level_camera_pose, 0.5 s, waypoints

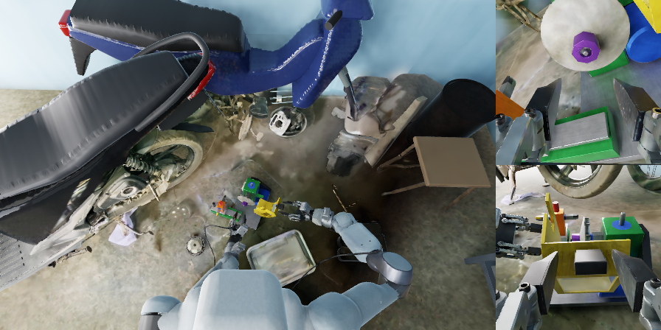R 176 1320 415, -89 30 35, 36 0 93, 49. L -26 1441 415, 18 33 93, 82 47 -32, 46. Camera 1557, 1 90 44, 100 -1 0
R544830354411530535536500593049 L494860354518533593582547468046

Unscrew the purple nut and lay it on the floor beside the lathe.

R536815361425563520532507595040 L495860358506522597554581478046
